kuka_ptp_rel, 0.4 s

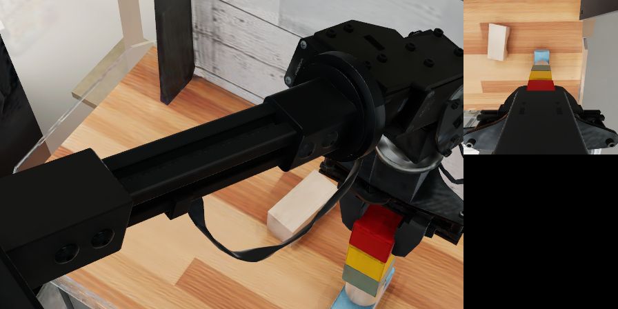R joints -21 6 14 1 71 -20, 286 -116 142, 1 0 -100, -4 -100 0, 29. Camera 16 -159 609, 47 28 -83, 52 -86 0

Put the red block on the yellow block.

PTP_REL {A1 -0.01, A2 0.06, A3 0.09, A4 0.05, A5 -0.13, A6 -0.11}
GRIP(45.8)
